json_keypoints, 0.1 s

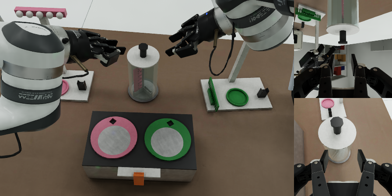R 606 -26 227, 13 72 -69, 99 -15 3, 56. L 540 122 268, 61 -61 -50, 70 71 0, 35. Camera 36 4 733, 59 4 -81, 9 -100 1
{"right": {"points": [590.6, -111.6, 309.2, 568.3, -20.0, 225.6, 643.8, -31.4, 228.0]}, "left": {"points": [466.5, 194.9, 327.8, 559.4, 141.2, 267.6, 521.0, 102.5, 267.5]}}

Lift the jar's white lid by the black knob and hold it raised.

{"right": {"points": [589.8, -93.6, 311.1, 562.4, 4.9, 237.8, 637.9, -2.7, 238.6]}, "left": {"points": [466.3, 195.4, 327.6, 558.9, 141.2, 267.5, 520.7, 102.9, 267.4]}}
